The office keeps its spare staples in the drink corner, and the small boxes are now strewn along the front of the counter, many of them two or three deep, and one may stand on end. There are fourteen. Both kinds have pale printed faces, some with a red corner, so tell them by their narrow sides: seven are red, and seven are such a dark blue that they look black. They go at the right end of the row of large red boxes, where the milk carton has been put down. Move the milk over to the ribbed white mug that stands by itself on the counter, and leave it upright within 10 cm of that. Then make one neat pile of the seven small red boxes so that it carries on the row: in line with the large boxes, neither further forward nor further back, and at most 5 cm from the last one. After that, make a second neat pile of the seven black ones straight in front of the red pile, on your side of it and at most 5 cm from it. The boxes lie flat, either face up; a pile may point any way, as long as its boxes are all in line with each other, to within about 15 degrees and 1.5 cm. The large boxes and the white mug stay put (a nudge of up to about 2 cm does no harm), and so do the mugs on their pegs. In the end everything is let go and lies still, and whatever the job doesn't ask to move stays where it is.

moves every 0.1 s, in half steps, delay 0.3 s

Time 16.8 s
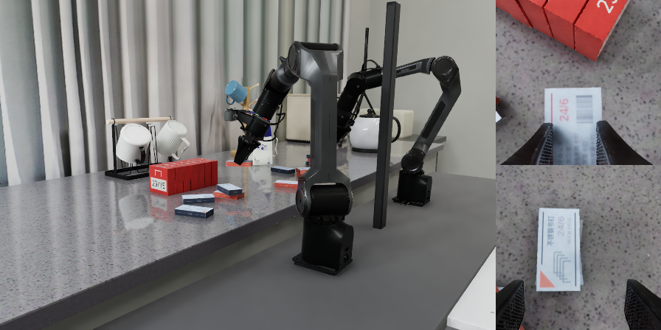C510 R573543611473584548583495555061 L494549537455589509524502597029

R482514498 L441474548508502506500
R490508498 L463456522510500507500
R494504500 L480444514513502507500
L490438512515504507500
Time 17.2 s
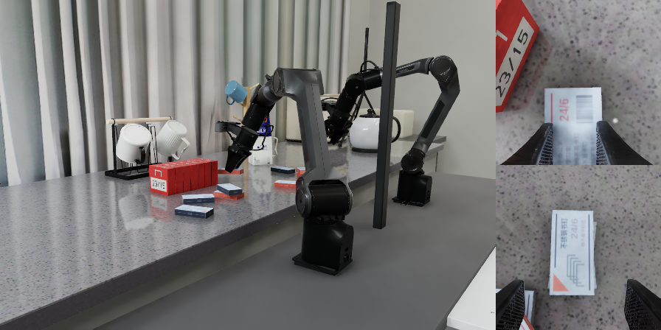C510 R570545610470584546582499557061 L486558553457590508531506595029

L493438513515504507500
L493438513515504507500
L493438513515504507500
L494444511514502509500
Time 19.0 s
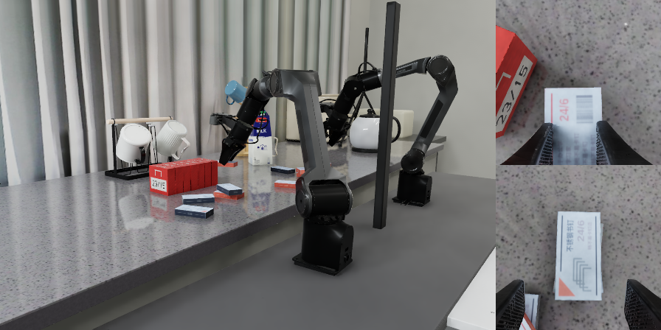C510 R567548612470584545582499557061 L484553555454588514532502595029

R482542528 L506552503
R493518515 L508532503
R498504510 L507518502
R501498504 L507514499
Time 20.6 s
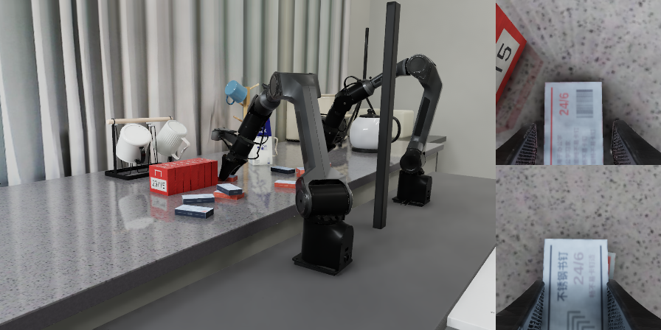C510 R564556618471585544581497558035 L486561554452587512529503596052

R395470387498470504490 L509444359503474509509
R386482377497468503490 L503470335500470503500
R384490375499468501490 L500486329499468501500
R384498375500468500490 L492498326497466500500
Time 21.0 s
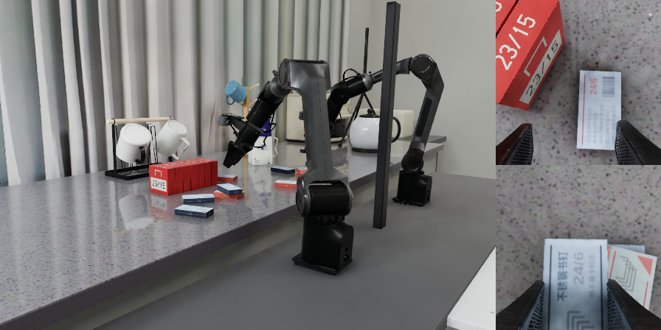C510 R550550603464585539571498570035 L489548539446584510519500598060

R387504376501468501490 L483506323496462498500
R395514387501472501490 L467514338493460498500
R405522397500474503490 L453518355493456498500
R433522426500482503490 L450522398490464498500
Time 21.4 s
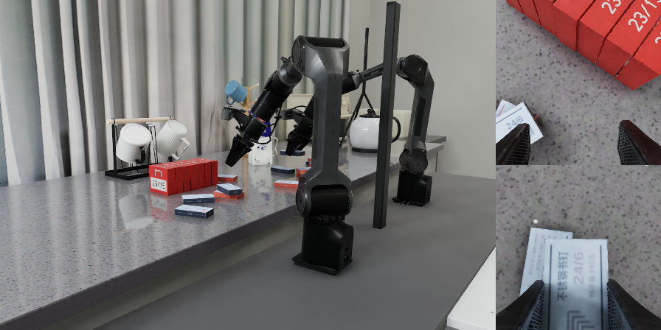C510 R533551585458585532558498581035 L489545514445584504503498600060

R452516449500488506490 L454524434490472498500
R471500472501494507490 L471524464490484498500
R482488487501498507490 L485522478490492498500
R487482493501498507490 L492522486489498497500
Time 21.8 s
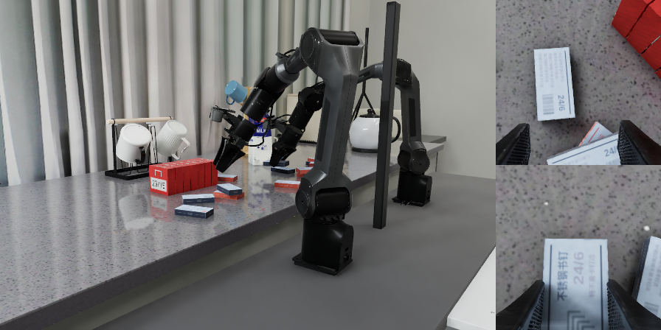C510 R522558571457586527548497588035 L481545497446584493482496598060

R489480494501498507490 L495524489489498497500
R490480496501498507490 L495524489487500498500
R490480496500498506490 L496522490489500497500
R492482494 L496520490490500498500
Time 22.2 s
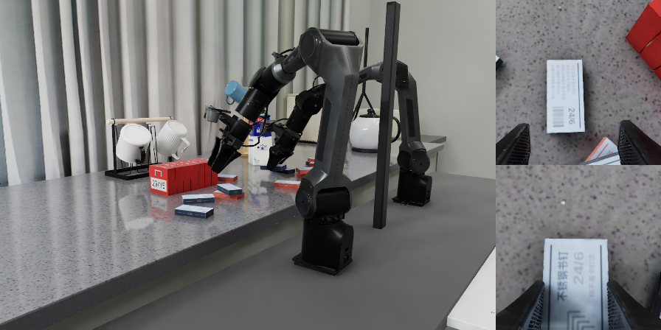C510 R521559570456586527548497588035 L480545496446584492479496598060

R494486497 L497514491493500498500
R500492497 L499508496
R501494499 L500504497
R501494499
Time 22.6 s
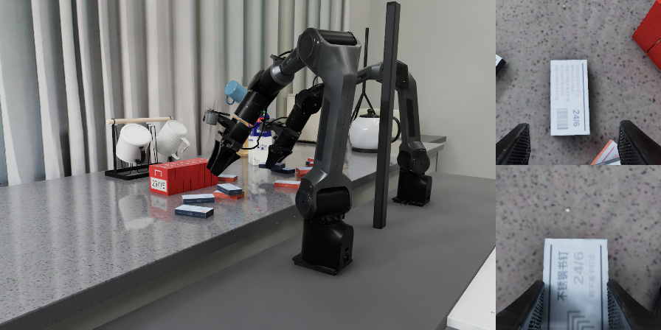C510 R520558570455585527548498588035 L480547494447584489479500598060

hold
hold
hold
hold
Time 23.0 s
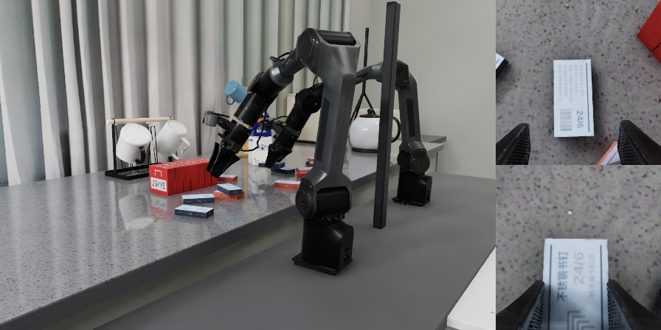C510 R520557570454585527547498588035 L480548494447584488479500598060

hold
R501510501 L510502504499512501500
R501518501 L522506509500526503500
R503536503499502501490 L545510521503558506500
R503550506 L566510531505582509500
R501548507 L573510539505592509500
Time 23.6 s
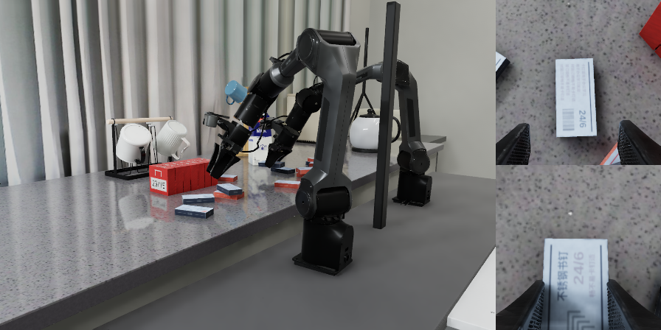C510 R519557570454585526547498588035 L481549493447584488482502598060

R500540508 L573510541505592509500
R501530510 L557506537507572507500
R503522509 L543502531507552504500
R503518509502504496518 L528498526507528502500
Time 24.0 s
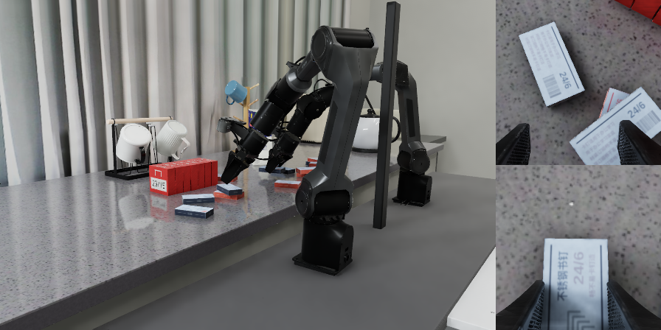C510 R520562569453584526547500588035 L491552496444582514528502596060

R504516510502504496518 L518496522507514499500
R504516510502502496511 L514496520509508497500
R503516509 L511496517509506497500
R504514507 L511496517509504497500
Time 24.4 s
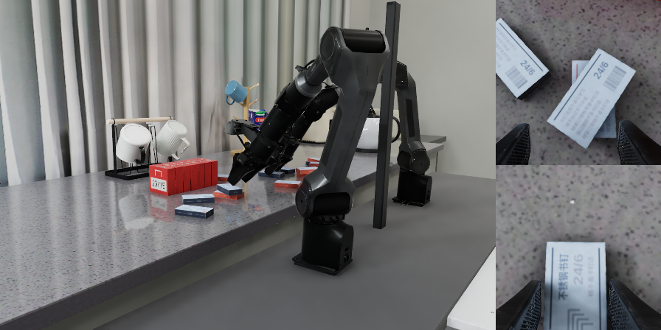C510 R520563569452584526547500588051 L496553497446580525547504588060

R503510506 L509494519509504497500
R508480500 L508496514507502496500
R516456496500498500500 L505496511
R550432494501476501500 L504496507
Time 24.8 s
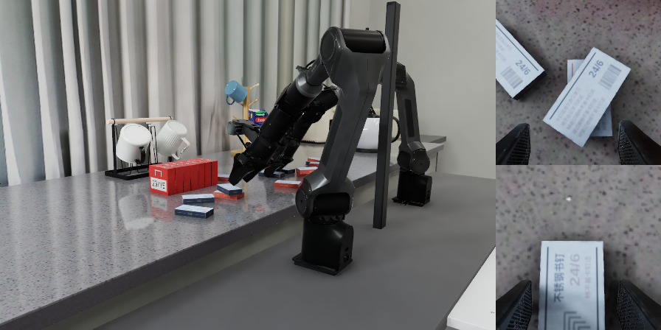C510 R520564570453584527548499588052 L496553498447580527549503587060

R579412493500456506500 L501496504
R603432496500440506508 L498496504
R608460497498432507508 L498496504
R596482494497432508500 L500496503
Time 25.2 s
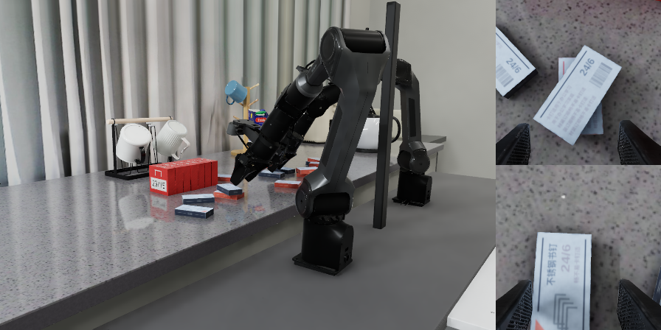C510 R529554571450584521535498594054 L497553499448580529549501587060

R585490494497436511500
R572494492497442511500
R570496492497446511500
R553498489494458508500
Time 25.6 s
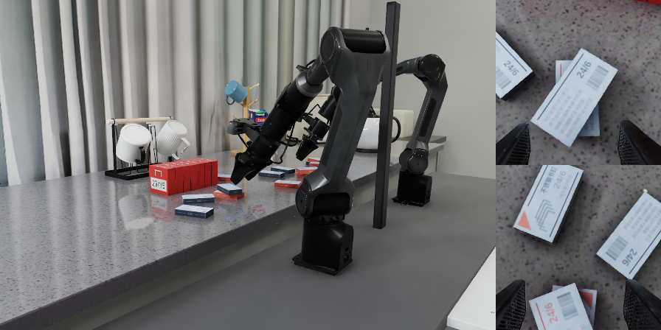C510 R546550572445584503503499600059 L497553500448580529549500587060

R534500487491468505500
R512500483489484505500
R499502482487494504500
R492502480486500502500
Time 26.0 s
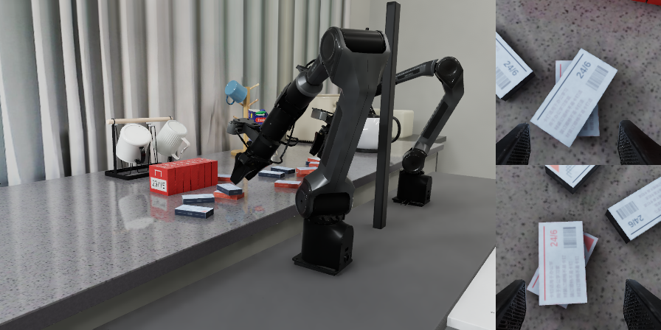C510 R558549574443582489475495597059 L497553500448580529549500587060

R491502481484502501500
R491504481484502501500
R489504483484502501500
R490504484487502501500
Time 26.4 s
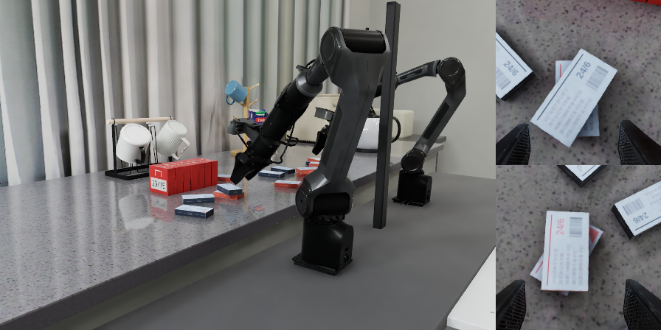C510 R558549574443581488472494596059 L497553500448580529549500587060

R493504490492502500500
R496504493494502500500
R499504496
hold
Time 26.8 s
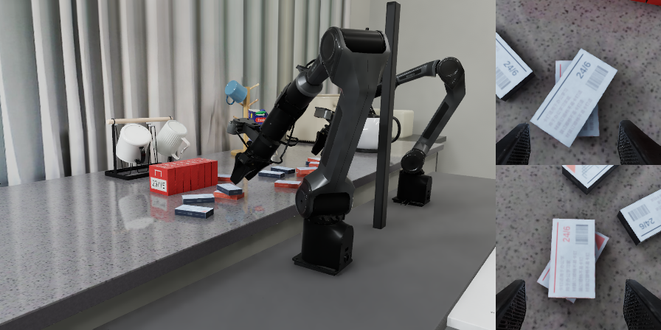C510 R557549572442580485473499596059 L497553500448580529549500587060

hold
hold
hold
R489512497
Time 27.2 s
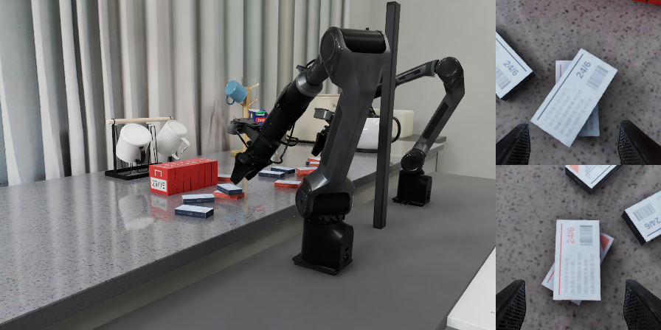C510 R557549572442580484474500596059 L497553500448580529549500587060

R479522495
R463542493
R451558492
R456550492
R466534496
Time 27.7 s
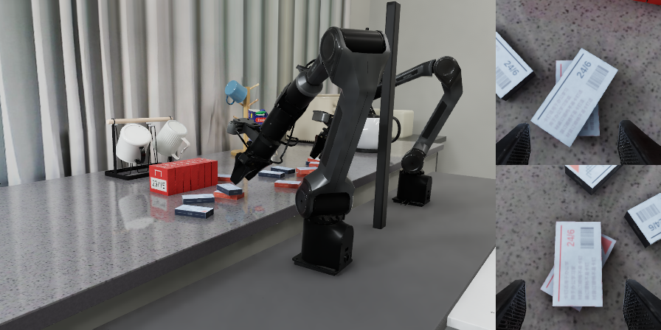C510 R554554570443580483473501596059 L497553500448580529549500587060

R482512498
R492502500
hold
hold
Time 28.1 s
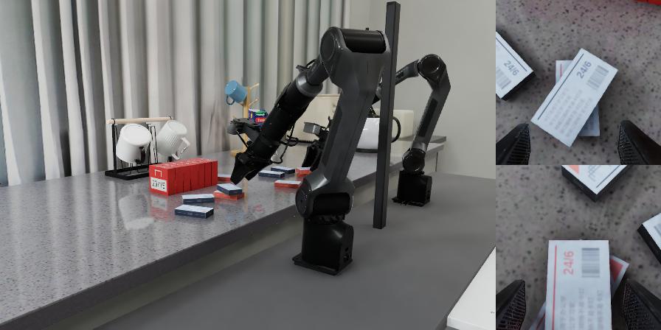C510 R549561569442580484475501597059 L497553500448580529549500587060

R501496499503498500466
R501496499503498500466
R500496500503498500480
R501496501501498501491
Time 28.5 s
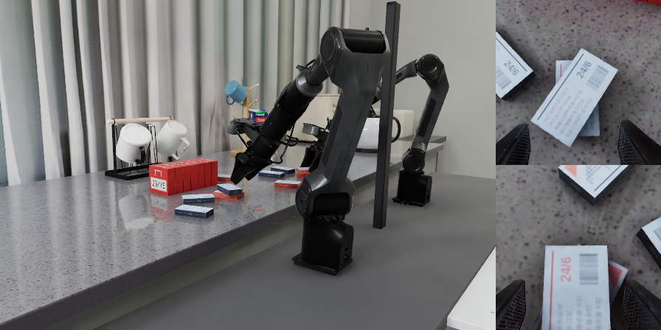C510 R548561569442580484474501597045 L497553500448580529549500587060

R501496501501498501491
R501496501501498501491
R496474501500500500490
R490452498499502499490
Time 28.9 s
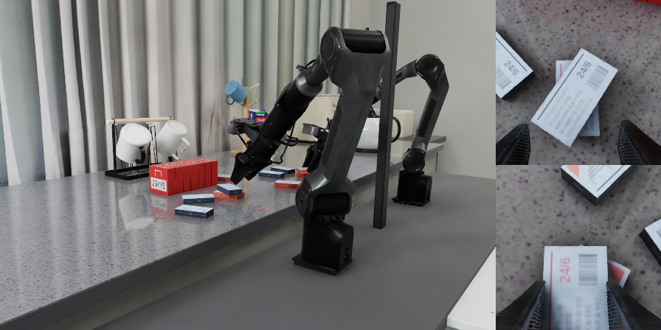C510 R548561569442580484474501596035 L497553500448580529549500587060

R448430494497512491490
R411420491496520484490
R370434485498534483490
R350454482500544483490
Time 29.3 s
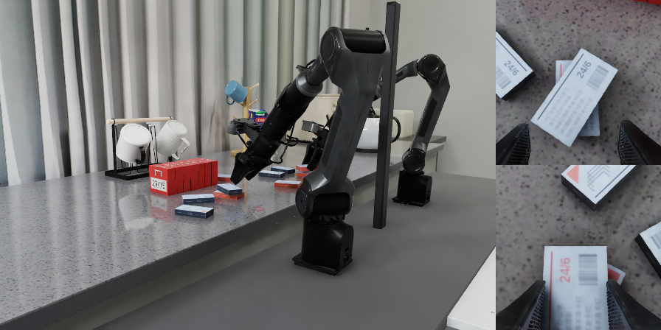C510 R546555569444581484475501597035 L497553500448580529549500587060

R337472470506552492490
R331478459510556502490
R340480448508554514490
R351476443509552524490
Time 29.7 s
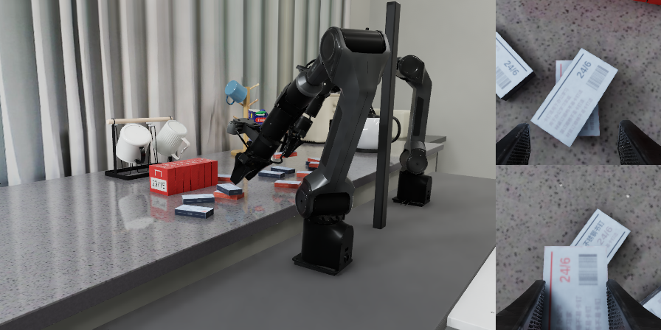C510 R519549564453588497499502600035 L497553500448580529549500587060

R389468453508540526490
R422460470506530527490
R456452492507516521490
R474444505507508519490
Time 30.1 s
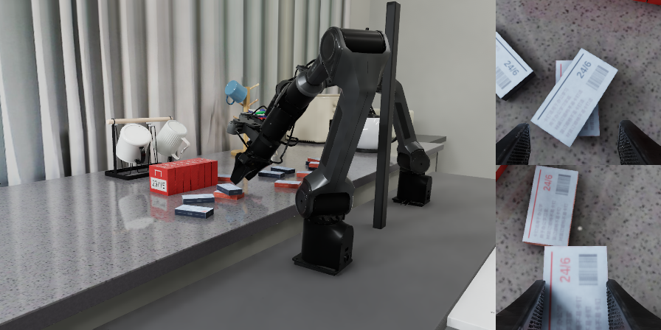C510 R498553553452587513523499597035 L497553500448580529549500587060

R484442512507502516490
R487442512507500516490
R488442511507498516490
R488442511507498516490
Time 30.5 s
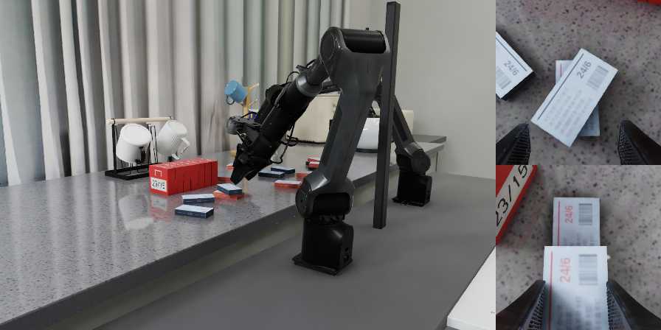C510 R494554551451585517531499595035 L497553500448580529549500587060

R491448508505498514490
R493456504504498513490
R493472501503498509490
R496488498
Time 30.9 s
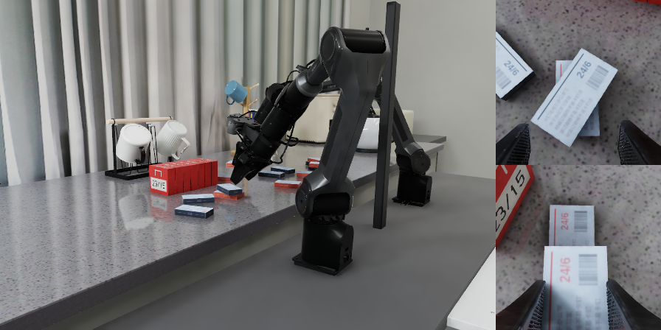C510 R494550552447583519531498595035 L497553500448580529549500587060

hold
hold
hold
hold
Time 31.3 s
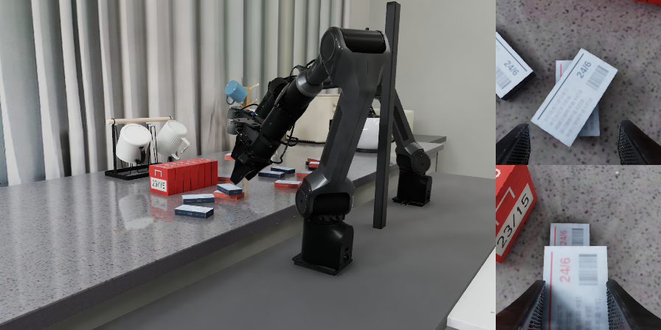C510 R493547552445581519530498595035 L497553500448580529549500587060

hold
R491508503 L497500500500508500500
R483514505 L494500500499514499500
R463530510500502500490 L491502503499530499500
R446548516 L489502505497542497500
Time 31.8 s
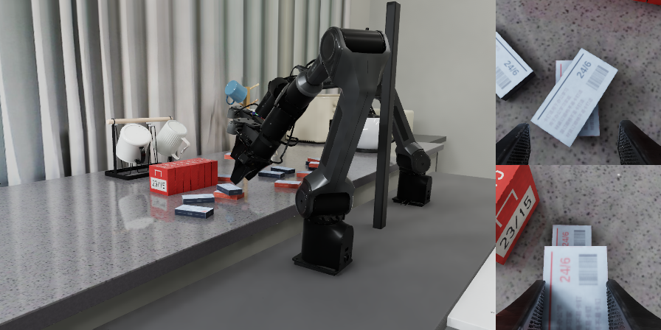C510 R493547552445581519530498595035 L497553500448580529550501587060

R450564520 L487504510497550497500
R463572519500504497490 L487504510499552496500
R480556514 L485502517502554496500
R488538508 L482502522503554497500
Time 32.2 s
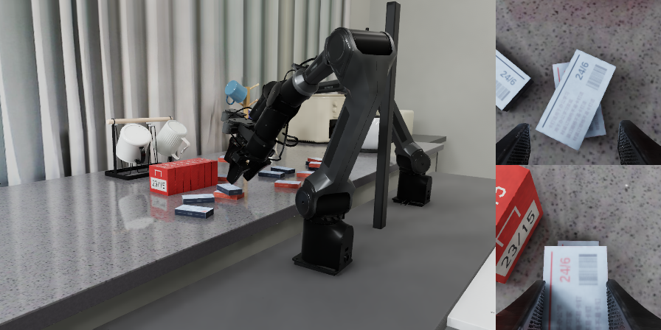C510 R486553553444581519530498595035 L495553499457583535566502575060

R494520508 L478516532506546497500
R498512510 L476530536506538497500
R501512510 L479532533506520497500
R501512510 L479528533507506499500
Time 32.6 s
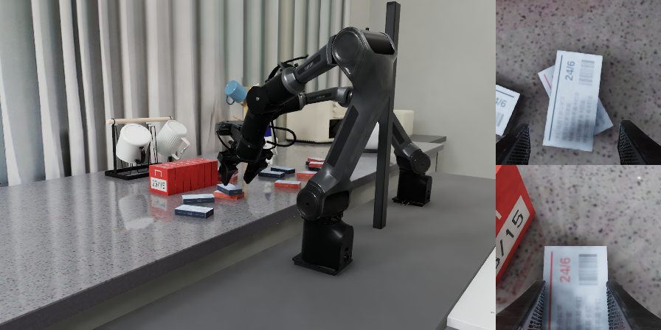C510 R483559553444581520531498595035 L493556500474586545588502548060

R501512510 L482512525510496499500
R501510510 L485502517510492499500
R501508510 L490498512510492499500
R503506506 L490498510507490499500
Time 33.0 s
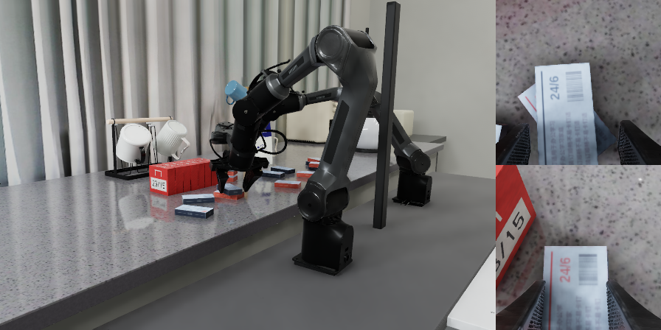C510 R483560553444581520531498595035 L492560503479586546592501540060

R501504501 L491498508507490499500
L491498508506490497500
R500500500500500500518 L493498507506492497465
R500500500500500500518 L496500504506494497465
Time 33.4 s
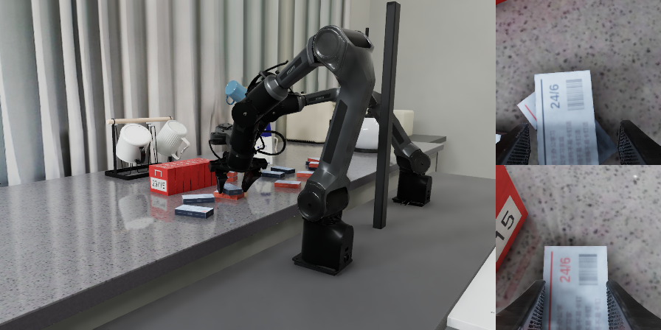C510 R483561555445581520532498595035 L491560503478585547592501540060

R500500500500500500511 L497498503503496500480
L500500500500500500492
L501502499500500500494
L501502499500502500494
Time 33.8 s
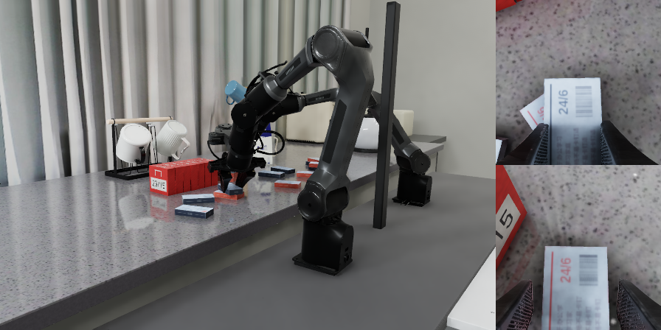C510 R483561555445581520532498595052 L491560505477584549590499543032

L501502499500502500494
R506480497 L500486500500500500504
R511462495 L500470500
R538440502500498500500 L466454491500488500500
R559418507500496500500 L431442483500480500500
